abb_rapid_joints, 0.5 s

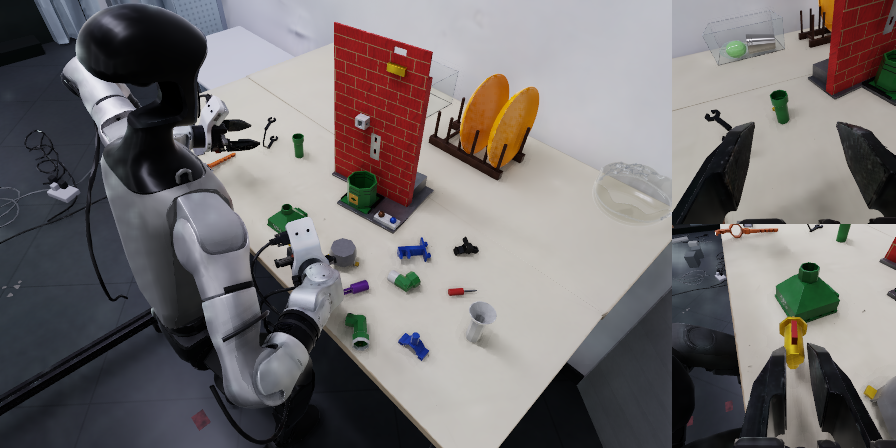R joints 12 -50 13 -31 23 10 43, 170 -57 48, 27 87 -41, 96 -30 -1, 13. L joints -18 106 -75 -28 -61 -48 29, 262 230 120, 95 -19 -25, -23 -96 -14, 60. Camera -118 -534 683, 44 54 -72, 77 -64 0
T_ROB_R: MoveAbsJ [11.8,-50.2,13.0,-31.4,22.9,10.3,43.4], vmax, fine, tool0;
T_ROB_R: g_MoveTo 13.4;
T_ROB_L: MoveAbsJ [-17.9,105.8,-75.3,-28.2,-61.0,-47.7,29.1], vmax, fine, tool0;
T_ROB_L: g_MoveTo 60.1;

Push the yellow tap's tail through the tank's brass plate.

T_ROB_R: MoveAbsJ [2.8,-46.6,7.4,-34.6,39.1,31.2,32.3], vmax, fine, tool0;
T_ROB_R: g_MoveTo 0.0;
T_ROB_L: MoveAbsJ [-22.0,100.0,-72.9,-32.0,-41.3,-25.7,43.8], vmax, fine, tool0;
T_ROB_L: g_MoveTo 36.2;
